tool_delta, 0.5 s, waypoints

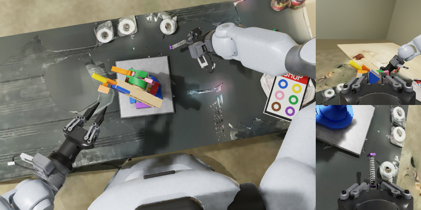R 101 1394 458, -37 88 30, -38 -44 82, 12. L -154 1091 171, 51 28 82, 86 -23 -46, 24. Camera 1500, 0 99 16, 100 0 0

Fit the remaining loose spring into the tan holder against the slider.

R597534343498517433488 L542542494458484451499
